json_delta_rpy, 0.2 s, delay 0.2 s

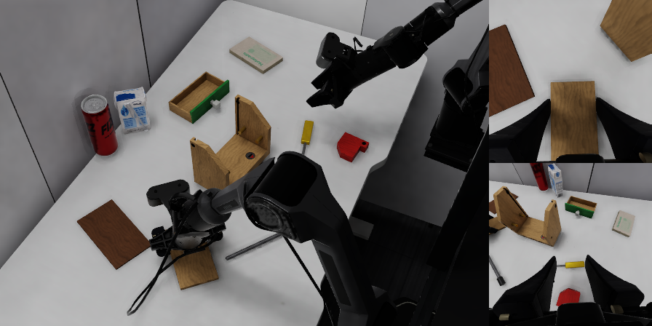R 281 -154 152, 68 16 -71, 22 -97 -1, 45. L 390 216 15, 29 -29 -91, -70 -72 0, 75. Camera -14 731 1023, 30 -57 -77, -89 -46 0

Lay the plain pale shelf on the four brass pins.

{"right": {"grip": 0.46}, "left": {"position": {"x": -23.3, "y": -11.8, "z": 31.2}, "rotation": {"roll": -3.2, "pitch": -1.5, "yaw": -6.4}, "grip": 0.62}}
